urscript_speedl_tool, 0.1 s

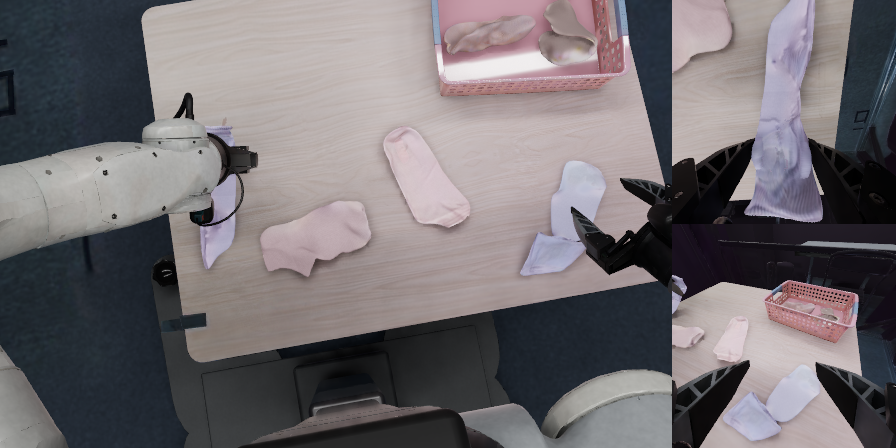R 372 928 172, -43 60 68, 85 1 52, 80. L -182 1001 257, -1 96 28, -100 0 -2, 58. Camera 1077, 0 99 15, 100 0 0

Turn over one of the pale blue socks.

speedl(in_tool([0.000, 0.000, 0.000, 0.00, 0.00, 0.00]), a=5) # right
rq_move(0) # right
speedl(in_tool([-0.038, -0.003, -0.049, -0.02, -0.59, 0.02]), a=5) # left
rq_move(199) # left
